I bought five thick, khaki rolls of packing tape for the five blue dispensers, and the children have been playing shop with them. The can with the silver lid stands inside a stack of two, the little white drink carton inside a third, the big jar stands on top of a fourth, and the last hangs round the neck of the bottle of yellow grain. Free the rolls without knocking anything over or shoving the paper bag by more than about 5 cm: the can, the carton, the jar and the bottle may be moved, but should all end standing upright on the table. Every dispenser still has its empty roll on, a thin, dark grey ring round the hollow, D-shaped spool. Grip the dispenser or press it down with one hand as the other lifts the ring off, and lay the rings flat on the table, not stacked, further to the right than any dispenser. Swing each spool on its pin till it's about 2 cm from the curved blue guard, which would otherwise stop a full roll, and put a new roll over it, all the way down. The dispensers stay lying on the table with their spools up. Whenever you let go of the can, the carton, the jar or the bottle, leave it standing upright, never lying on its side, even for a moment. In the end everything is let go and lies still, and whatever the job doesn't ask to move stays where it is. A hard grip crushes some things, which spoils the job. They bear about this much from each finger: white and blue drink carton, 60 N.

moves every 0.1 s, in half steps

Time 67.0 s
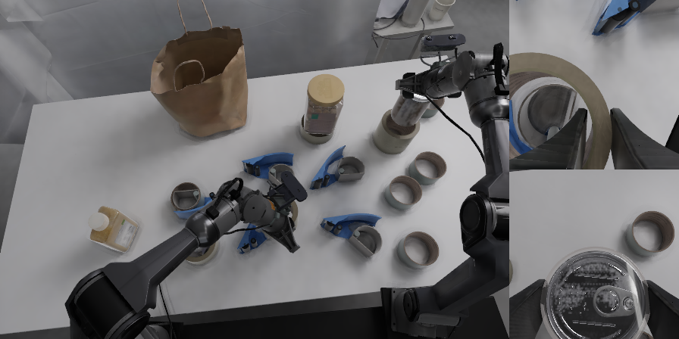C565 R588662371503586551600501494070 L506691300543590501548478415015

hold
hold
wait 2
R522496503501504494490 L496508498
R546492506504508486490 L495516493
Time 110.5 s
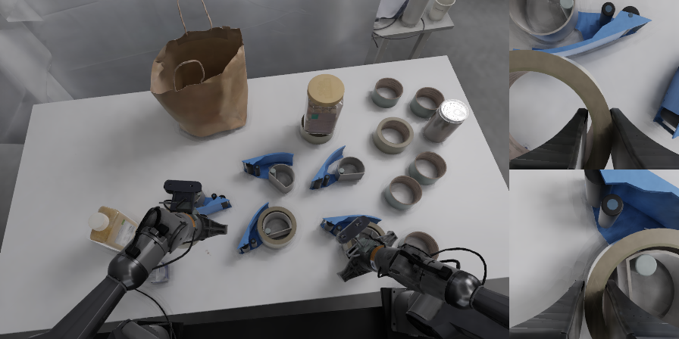C565 R548708287478593531583501556015 L451690303506595529600495496014

L461492606499400478490
L461494606497398473490
R502500500500500498514 L463492606493398475490
R502500498500500498507 L465492603487398476490
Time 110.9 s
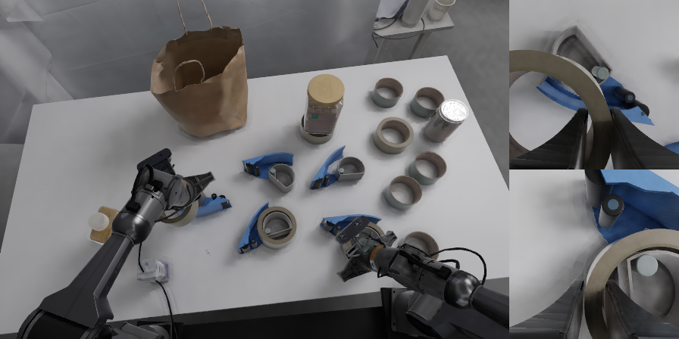C565 R548708287478592531583500556019 L445688321501595531585483550014

R504482497500500498505 L466500597486408482490
R507464495 L467510589490418487490
R512442487 L474522565493442491490
R512428481 L480528546497460496490
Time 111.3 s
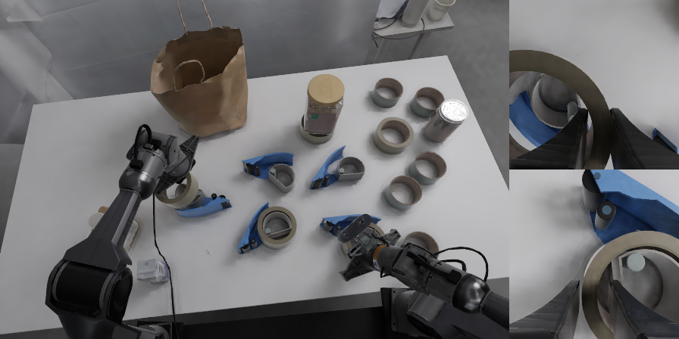C565 R548703287479592532583499556022 L441689335496596526555480581014

R517442490497502496500 L489522523496478498490
R520458502497504494500 L495514509498488500490
R529472540501514492500 L496508503
R539480573501524492500 L498506500
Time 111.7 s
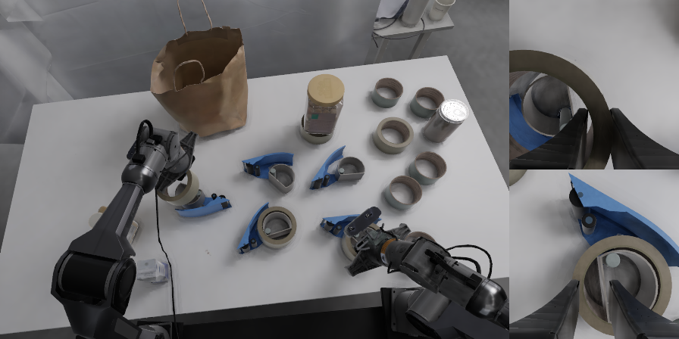C565 R552695291483592534585497552022 L440690337495597525550481584014

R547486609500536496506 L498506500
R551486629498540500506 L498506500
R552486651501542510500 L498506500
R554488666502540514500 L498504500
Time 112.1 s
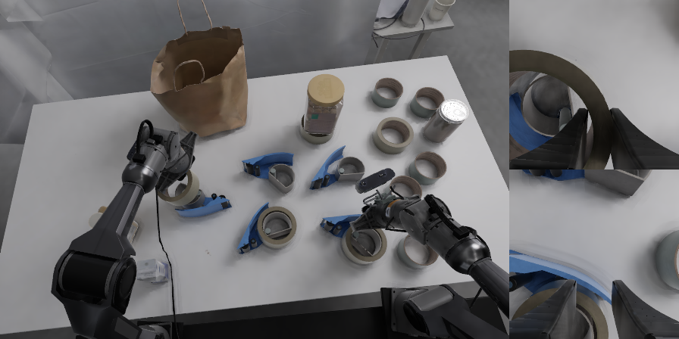C565 R560694311492593536595497531027 L440691337495597525549481585014

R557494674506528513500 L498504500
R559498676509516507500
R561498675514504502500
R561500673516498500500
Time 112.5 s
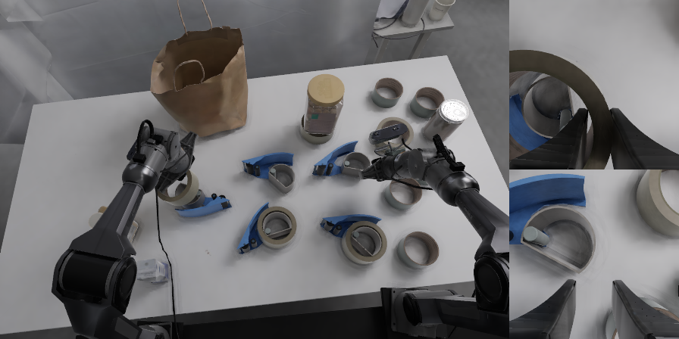C565 R570695340492591540598499522027 L440691337495597525549481585014

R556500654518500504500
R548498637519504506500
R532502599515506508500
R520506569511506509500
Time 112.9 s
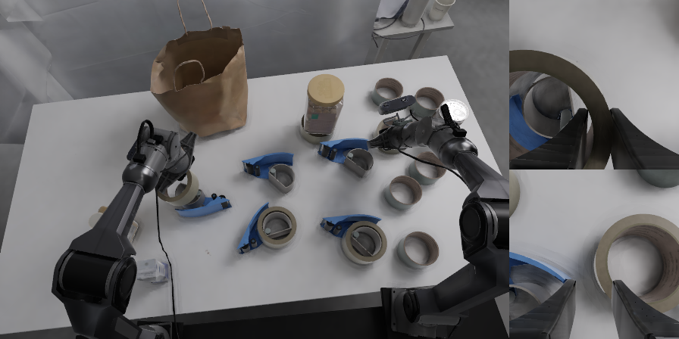C565 R577697361491587548598499520027 L440691337495597525549481585014

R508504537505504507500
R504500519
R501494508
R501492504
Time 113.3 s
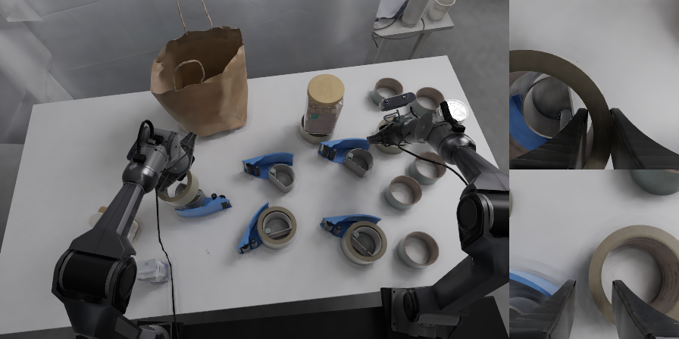C565 R578699364490587549598500520027 L440691337495597525549481585014

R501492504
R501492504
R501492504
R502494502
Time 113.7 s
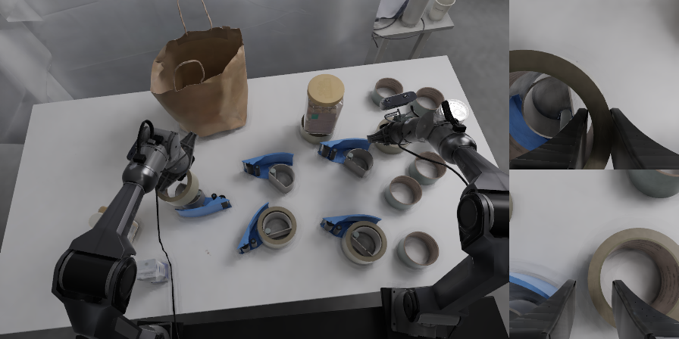C565 R578698364490586550598501519027 L440691337495597525549481585014

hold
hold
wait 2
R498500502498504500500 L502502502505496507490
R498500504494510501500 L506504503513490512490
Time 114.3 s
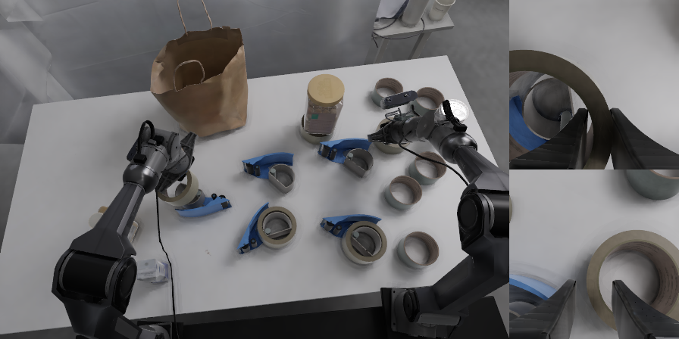C565 R578697365490586550598501518027 L439692337492596525548481586014

R497502508490522501500 L508504503514488514490
R495508509486528500500 L509498505516488514490
R493512509482532500500 L505492505513492508490
R495514509480534500500 L502490502510496503490
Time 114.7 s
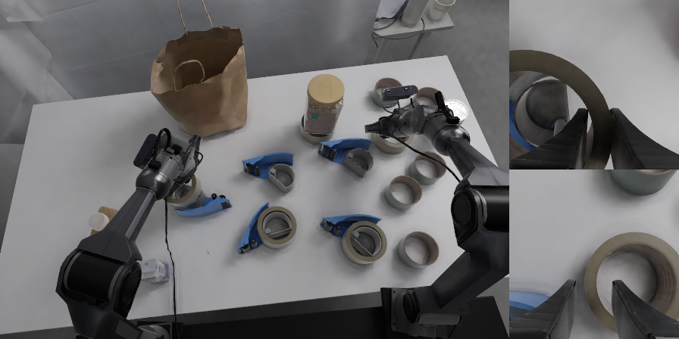C565 R578697367497589546600503502027 L440693337484594531544479587014

R495512509480534500500 L502490502
R497512508480536498500 L502490500
R497518506484528498500 L502490500
R499526506488522499500 L502490500
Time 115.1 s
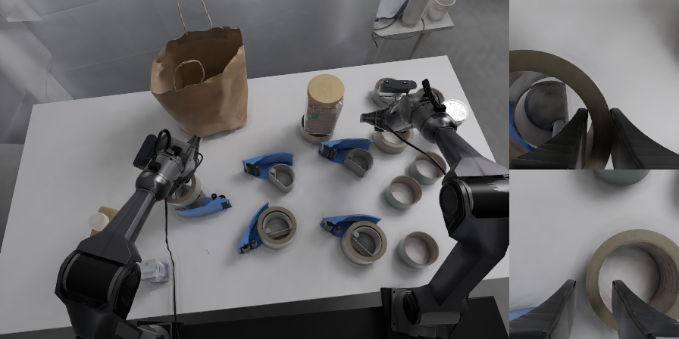C565 R577698369504592538599502483027 L440693337484593532544478587014

R499538506492512497500 L502492500
R499546506494504497500 L502494500
R499548506
R499546510
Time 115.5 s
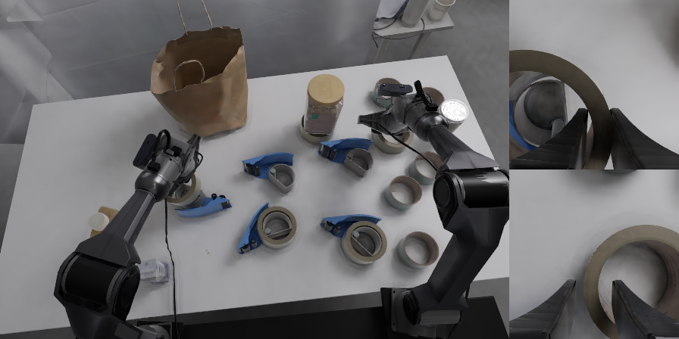C565 R577704370506594535598501480027 L440692337484593533545477587014

R499542508
R499540506
R500530500
R500522496
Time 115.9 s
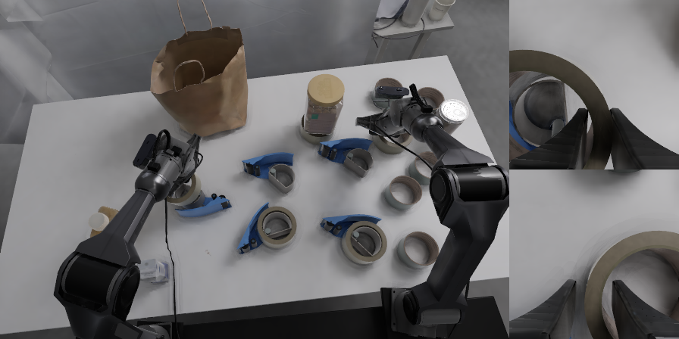C565 R577708371506593536598502480027 L440692337484593533545477587014

R501516494
R500512496
R501512494
R501512494
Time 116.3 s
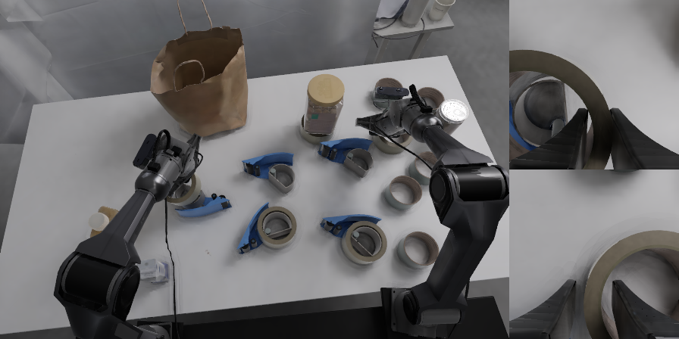C565 R577708371506593536598501480027 L440692337484593533545477587014

R499510496498500498473
R498508498498500498473
R498504498500500500485
R498504498500500500486
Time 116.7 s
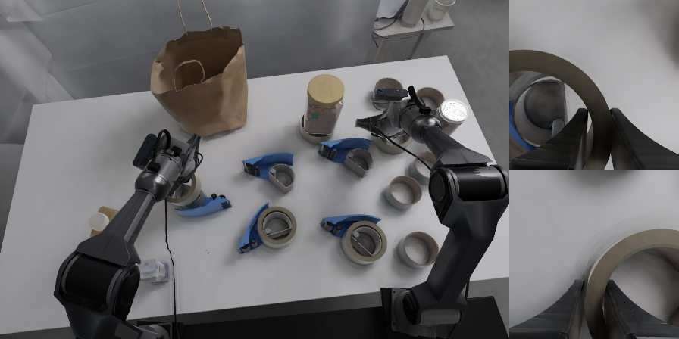C565 R577709371507593536598500480015 L440692337484593533545477587014

R498504498498498500486
R498504498
R498504498
R498490498
R498476498
R498470498
R498462498
R500462502
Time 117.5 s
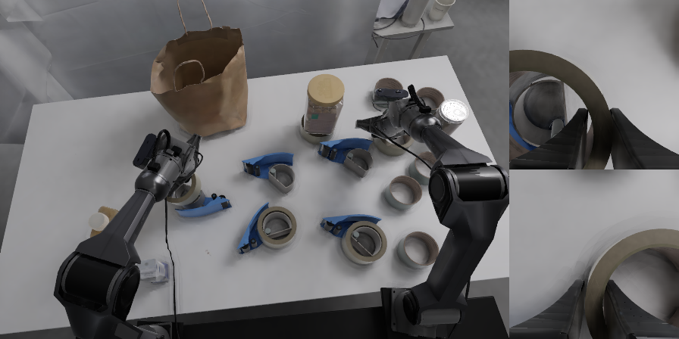C565 R577709369507594532598499480015 L440692337484593533545477587014

R499464508
R499464512508500501490
R498464514508500501490
R498464514508500501490
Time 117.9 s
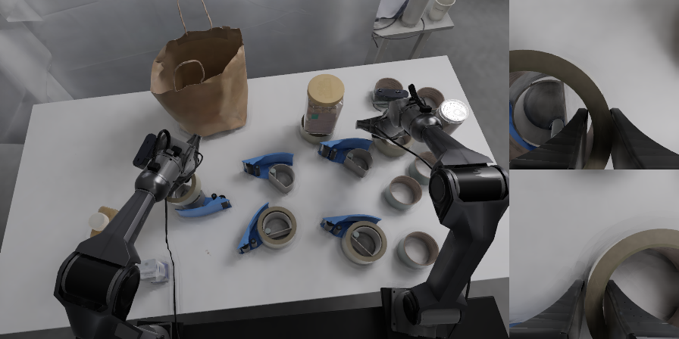C565 R577708369507595532598499480015 L440692337484593533545477587014

R498466514508500501490
R499472512508500501490
R499482508
R500492504
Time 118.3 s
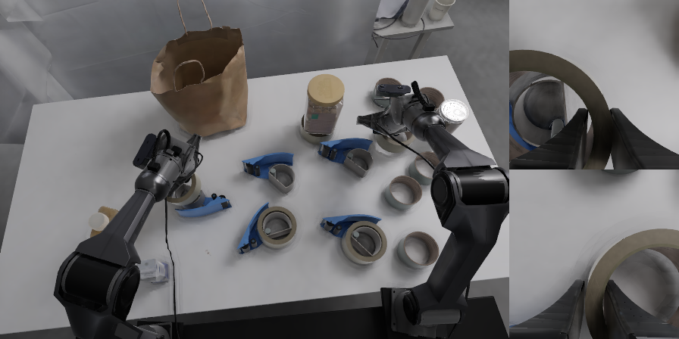C565 R577705370507594535598500480015 L440692337484593533545477587014

hold
hold
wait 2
R498476500500496500490 L507506493
R496450498502492500490 L514512488
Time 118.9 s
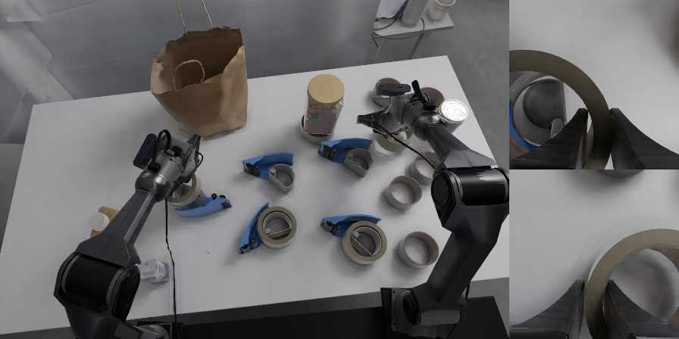C565 R577703371506593535598500482015 L441692337484593533545477587014

R486428486504480500490 L512520485
R475418475504468500490 L510526487
R450434450496448503490 L505526493
R429454425489434507490 L503524494
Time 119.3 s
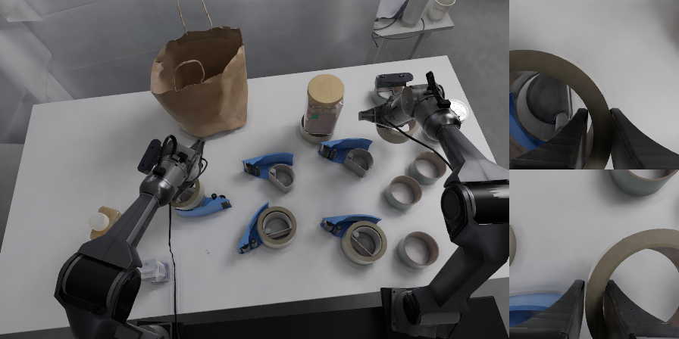C565 R572689367498592538600502501015 L442694335484593533544477587014

R404478398482422512490 L502522498
R388492377478416515490 L502528498
R397500385480424518490 L502532502
R414504399484436516490 L503536504
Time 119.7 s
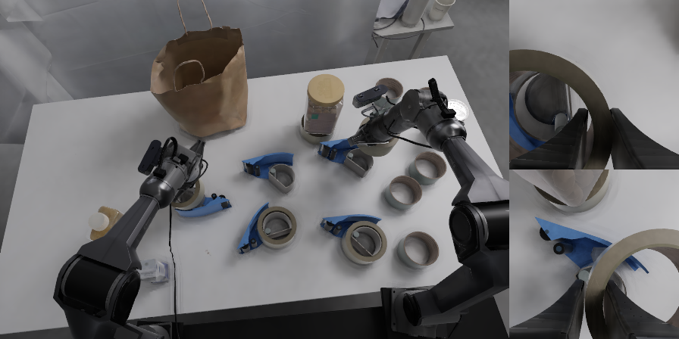C565 R557685352476594524590512543015 L443694335484593534545476586014

R444514429490458513490 L503540506494500499490
R468524450493474509490 L503544508492500501490
R486524470495488505490 L505550509488500503490
R494518483496496503490 L505556511483502504490
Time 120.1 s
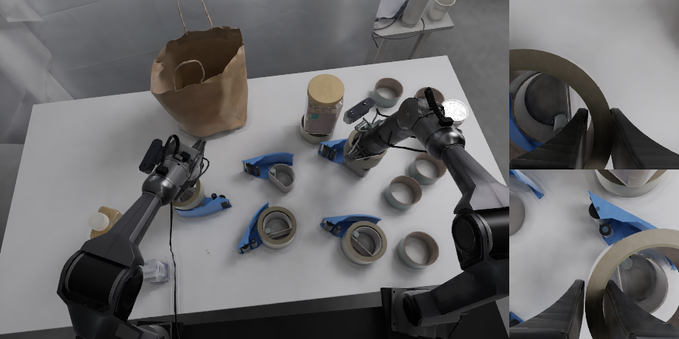C565 R552687345468593517581517556015 L443695336482593531544479587014

R497510494 L503560510481502504490
R498506498 L503562510481502504490
R500506498 L505558507486502502490
R498508498 L505554505490502501490
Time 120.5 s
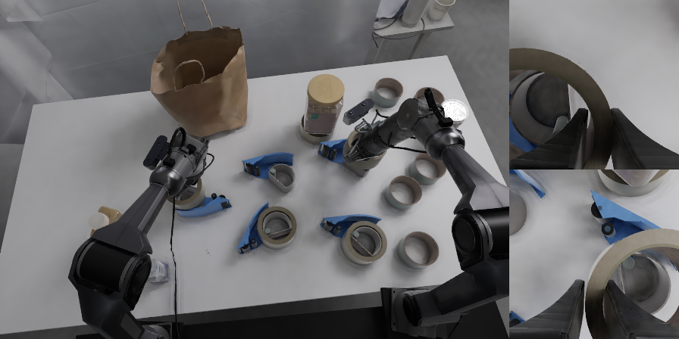C565 R551688345468593516581518556015 L443697336479595525545486588014

R500508498 L503550504492502499490
R500506498 L504548502494502499490
R500504498 L504546502494502497490
L502546502494500497490
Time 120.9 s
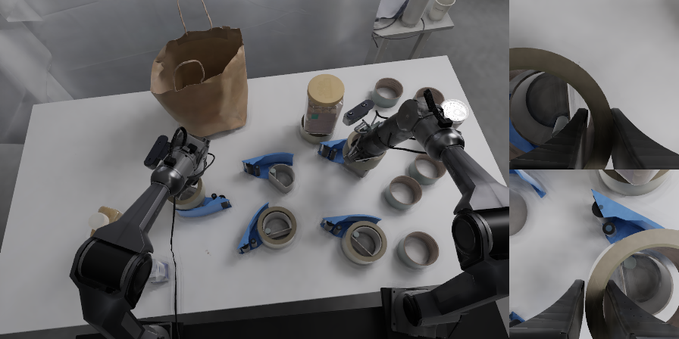C565 R551688344468593516581518556015 L443698337479595525545487588014

L502546502494502499490
L502546502494500497490
L502546502494502497490
L502546502494502499490
L502546502494500497490
L502546502494500497490
L502546502494500497490
L500500500500500500490
hold
L500506500
L498506500
L498506500
L498506500
L500506500
L500506500
L500504500
R504506502500506500490 L500492500
R508514503500514502490 L500480500500500498490
R508518503500514502490 L494474501511500493490
R506520501500510502490 L488470501521500491490
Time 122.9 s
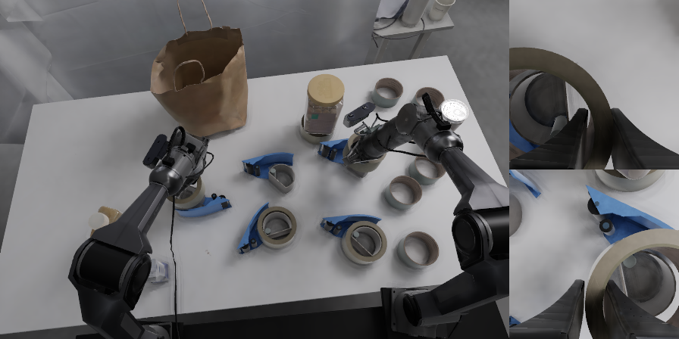C565 R552691344468593517583519552015 L443696337480594527545484588014

R506516503 L486472498524500489490
R504516502 L490474503522500489490
R502516502 L494482503515500494490
R500516500 L498488502509500495490
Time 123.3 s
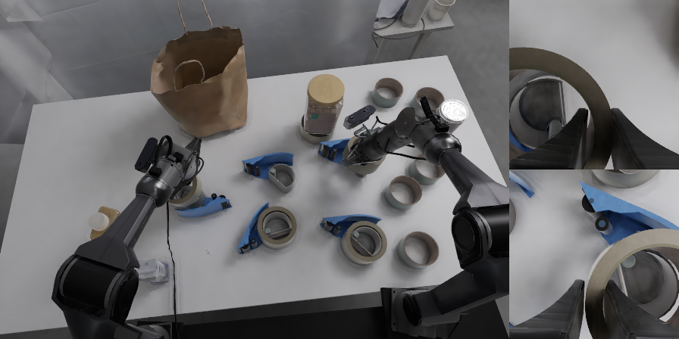C565 R552693344468593518584519550015 L441694337485592536545474585014

R498514498 L500492500
R497514496 L500492500
R496514498504498497490 L500492498
R496514498504498497490 L500492498
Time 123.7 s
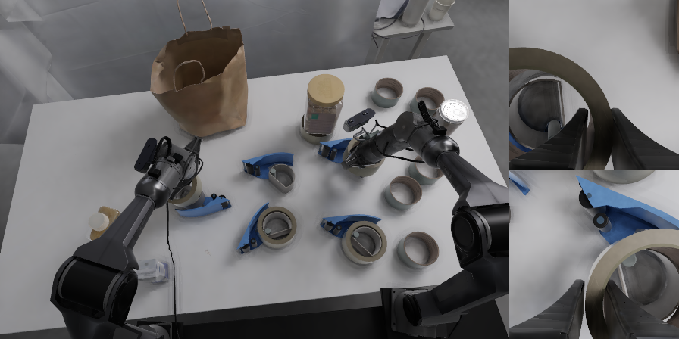C565 R552696343468593519585519549015 L441693337485592537545473585014

R494518497509498493490 L500492498
R494520497509498489490 L500496500
R496520500512498487490
R498514502514498486490
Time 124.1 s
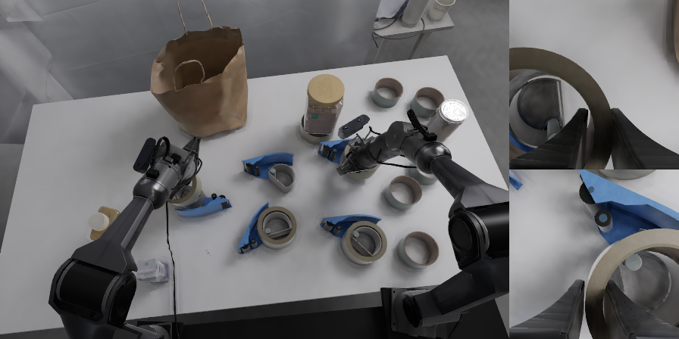C565 R551700343472594522585513551015 L441693337486591538544472585014

R500506502511498489490
R500498504509498493490
R501494504506498497490
R500492504
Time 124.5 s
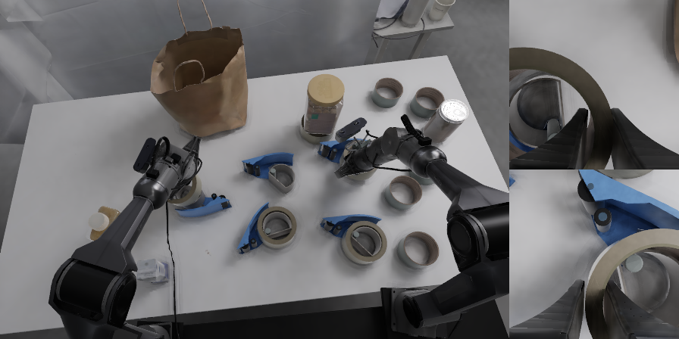C565 R551701343475594525585509551015 L441693337486591538544472585014

R500492502
R500492502
R500492502
R502496500
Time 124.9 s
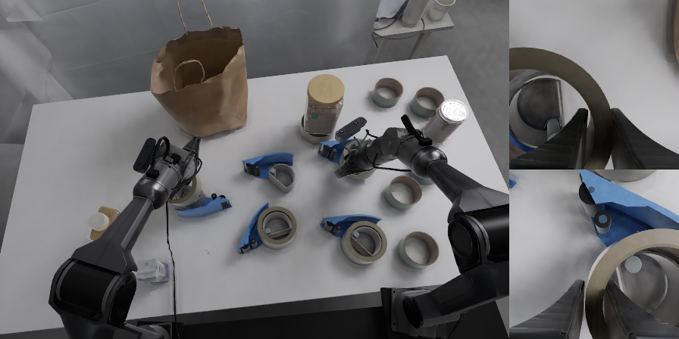C565 R551700343475593526585508552015 L441693337486591538544472585014

hold
hold
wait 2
R498510500502500496490 L506504497
R498520500507500493490 L515510494
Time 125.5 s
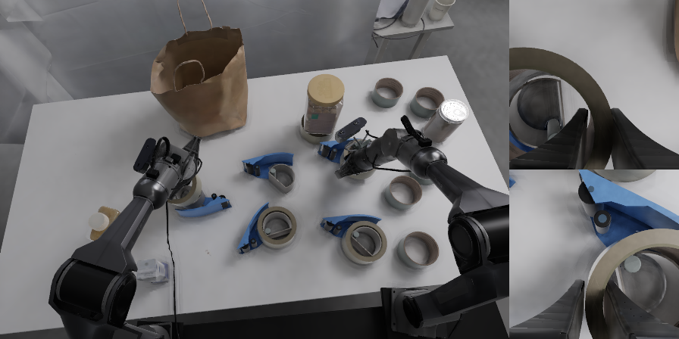C565 R551701343476593527585506552015 L441693337486592538544472585014

R498532500509502491490 L513516494
R498540502509502491490 L511518495
R498538502505502495490 L506518497
R500536502 L502518496
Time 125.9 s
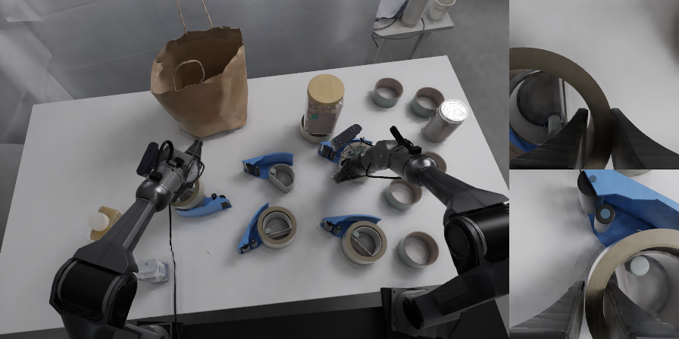C565 R550706343481593532586500552015 L442695336487592538543471586014

R500526502 L502518496
R500516500 L502518498
R500510500 L504518500
R498508500 L504520502
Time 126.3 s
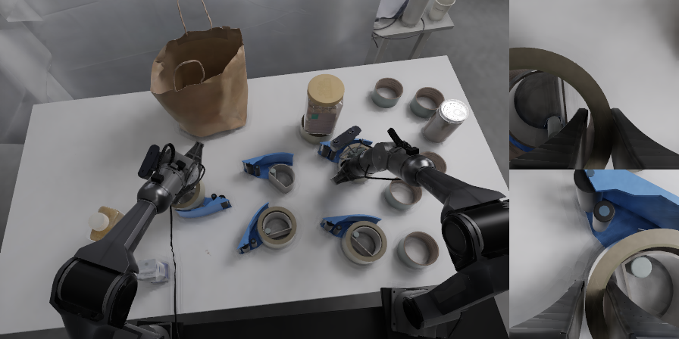C565 R550707343481593532586500551015 L442697336487591538543470585014

R498508498498500500514 L503522504495502505490
R498508498498500500507 L503524506493502505490
R500486496498500500505 L503526506489502507490
R503468490 L503524506487502508490
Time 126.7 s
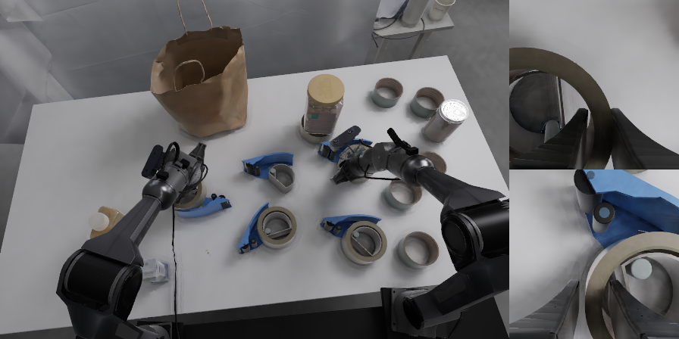C565 R550707343481593532586500552022 L443701337485592536543473586014

R508440485 L501524504483502508490
R510420481 L502526502483502508490
R507420493500502502500 L502518500487502506490
R501426504502504502500 L502510498491502505490
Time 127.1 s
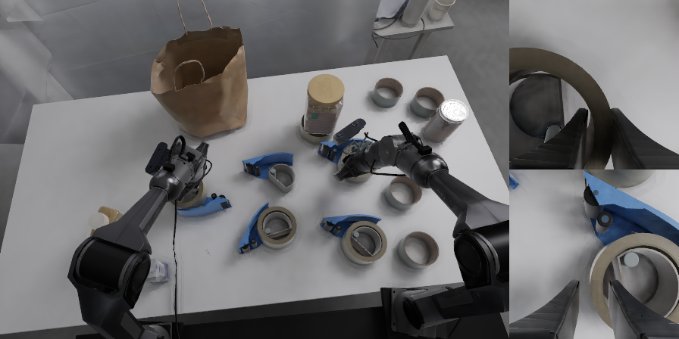C565 R550696342480592533585500552022 L443704338483594530543480588014

R487418539508510503540 L502504496494502503490
R476404566514514504540 L504504497
R465386586519520506540 L504504497
R458382594519526510540 L504504497
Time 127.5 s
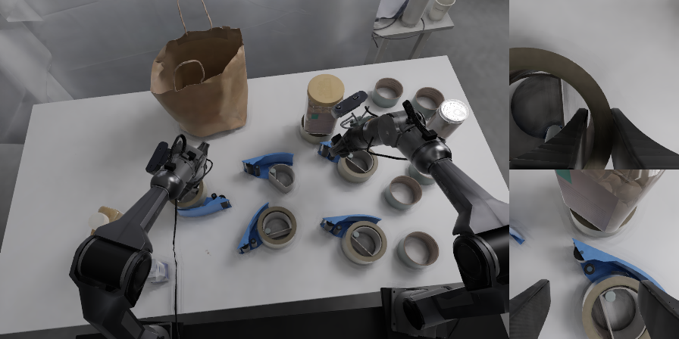C565 R546679354480587544589498545075 L443704338482594529544481588014

R458388596519530512538 L502502496
R460392596518530514522
R468412583517526512507
R475426572517522510500
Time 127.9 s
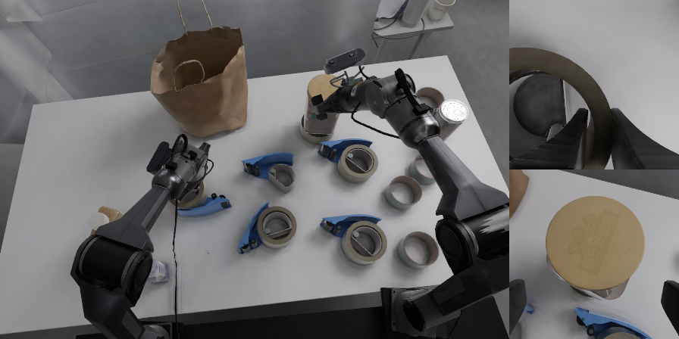C565 R538662370481579558595500531104 L443704337482594528545483588014

R485456553511516507500
R491476539507512505500
R497494522504506500500
R499500510
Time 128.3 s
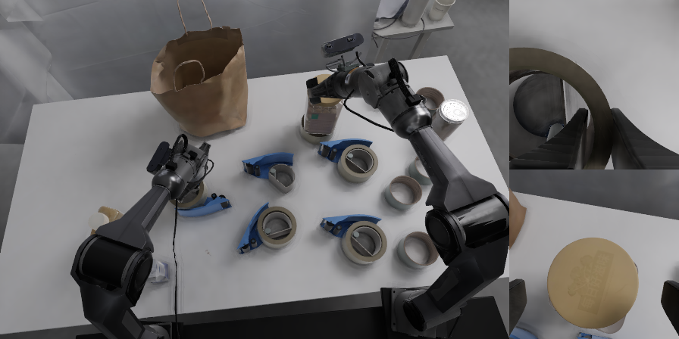C565 R536658375482576563597502526104 L443704337482594528545483588014

R500498504
R501496504
R501496504
R501496504
R502498502
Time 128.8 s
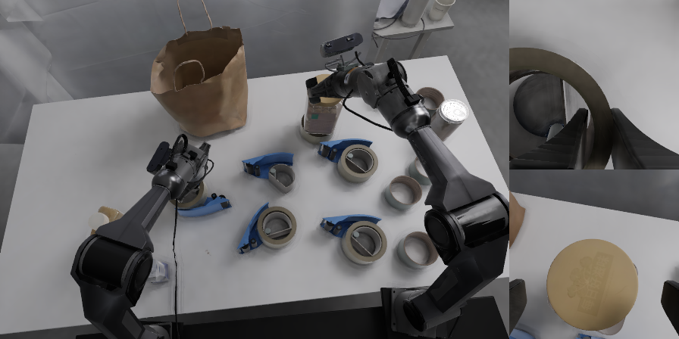C565 R536658376483576563597501525104 L443704337482594528545483588014

hold
hold
hold
R495514507 L500520502494500503490
R492528513 L500538504485500506490
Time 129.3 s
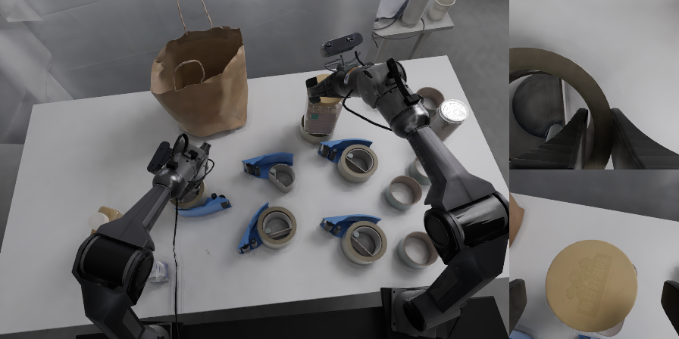C565 R536658376483575563597501525104 L443706338481595526545484588014

R490538517 L500548504485500506490
R492544519 L500548500492500503490
R494546515 L500530498
R497544512 L500514500
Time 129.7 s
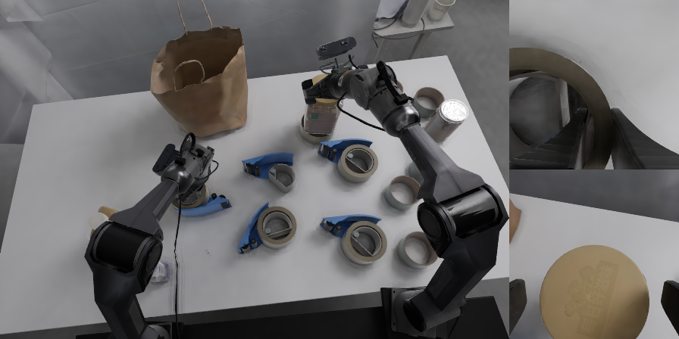C565 R534664380483575564597501525104 L443712337479596520545491589014

R499540506 L500506502
R500534504 L500504500
R500524502 L498504500500500500514
R502516500 L498504500500500500507
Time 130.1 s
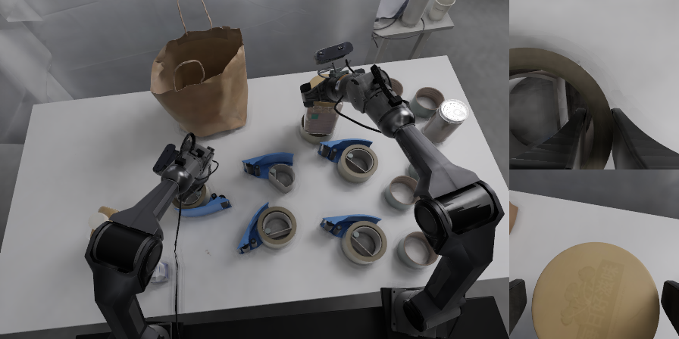C565 R534668381483575564597501525104 L443712337479596521545491589019

R502510498 L498504500
R502510496 L498504498
R502510496 L498504498
R502510496 L498504500
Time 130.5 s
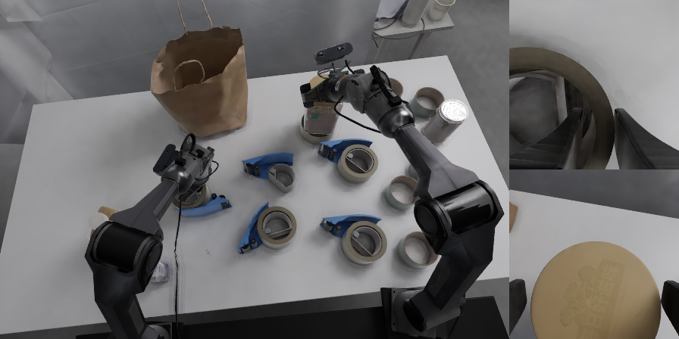C565 R534669381483575564597501525104 L443712337479596521545490589021

R502506496
R502504498 L500478498
L502454496
L507414491506500501500
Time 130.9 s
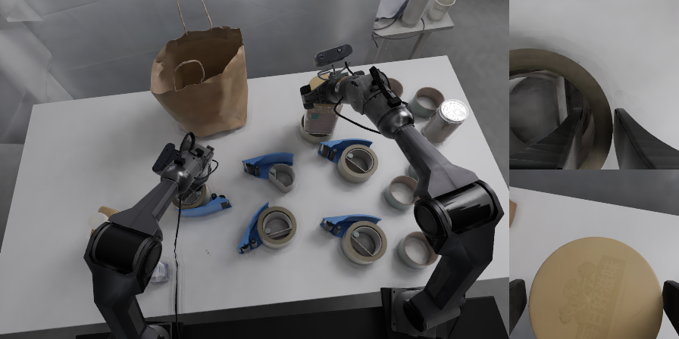C565 R534669380483576563597501525104 L443709337479595521545490589021

L512382485512500497500
R500498500500502502473 L512372481529500493500
R500498500500502502473 L508376481541500491500
R500498500500500500484 L504404484539500491500
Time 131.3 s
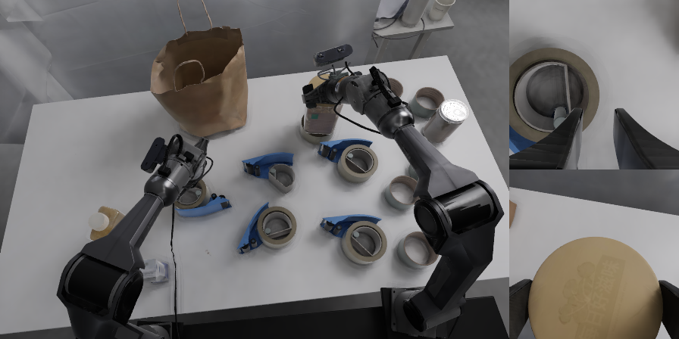C565 R534669380483576563597501525092 L444690335482592535545476586021

R500498500500500500486 L501430492533500492500
R500478500500500500486 L502460498521500496500
R500460498500500500486 L502480500510500497500
R502448498 L502490500
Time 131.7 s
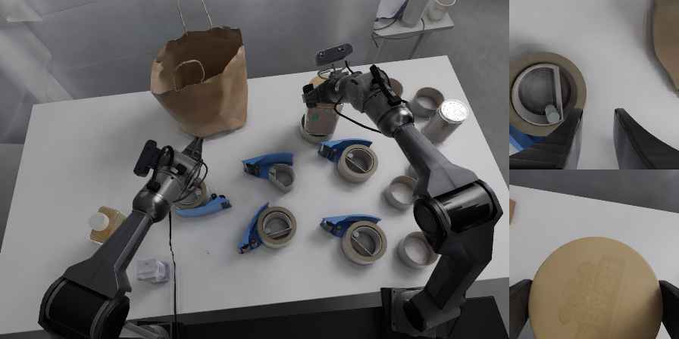C565 R535669380484577561597501524092 L444685334484588545544466583021

R500436500 L502492500
R497438506508500503490 L502492500
R493444507509500505490 L502492500
R493452509511498505490 L502494500
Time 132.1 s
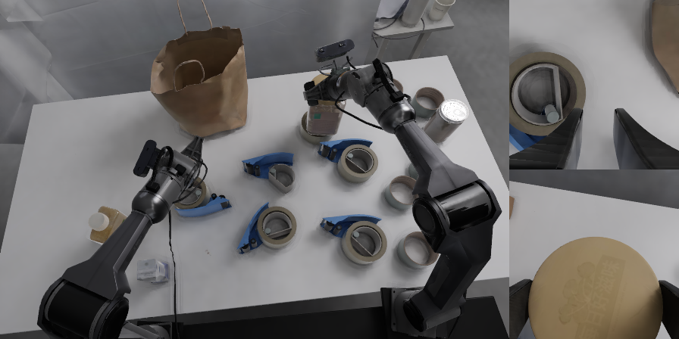C565 R535667379485579559597501524092 L444684334484588545544465583021

R493456507511498505490 L502496500
R493456509511498505490
R493456509511498505490
R495460507509498505490
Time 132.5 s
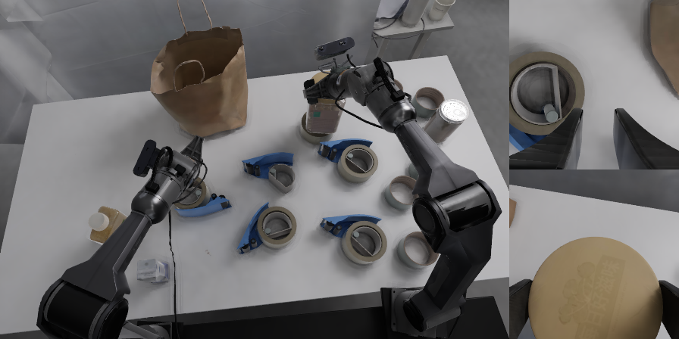C565 R535665380484578560597501524092 L445684334484588546544465583021

R495468505508498503490
R498478502506500501490
R500488502
hold
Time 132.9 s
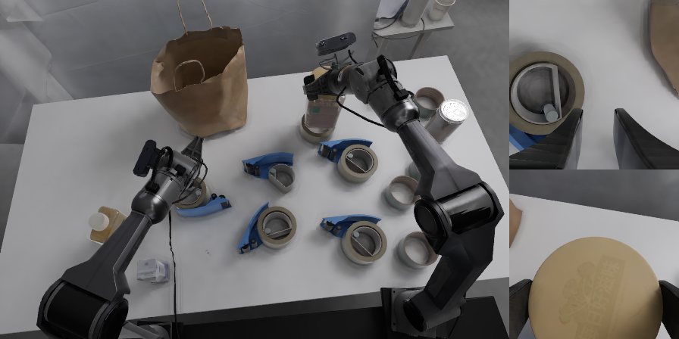C565 R534662380483576562597502524092 L445684334484588546544465583021

hold
hold
R522498503500502496490
R542498505503502492490
